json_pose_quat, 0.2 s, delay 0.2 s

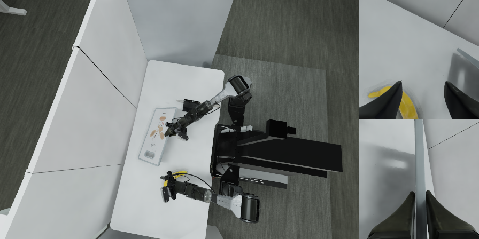R 429 43 167, 64 53 -55, 69 -10 71, 11. L 400 312 149, 68 4 -73, 34 -90 26, 56. Camera 331 164 1142, 4 -23 -97, -98 -17 0
{"right": {"position": [0.429, 0.043, 0.167], "rotation": [0.079, 0.577, 0.665, 0.467], "gripper": 0.011}, "left": {"position": [0.400, 0.312, 0.149], "rotation": [0.061, 0.906, 0.211, 0.361], "gripper": 0.056}}

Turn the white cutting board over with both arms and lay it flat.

{"right": {"position": [0.411, 0.024, 0.103], "rotation": [0.120, 0.409, 0.722, 0.545], "gripper": 0.000}, "left": {"position": [0.348, 0.298, 0.096], "rotation": [0.033, 0.918, 0.370, 0.140]}}
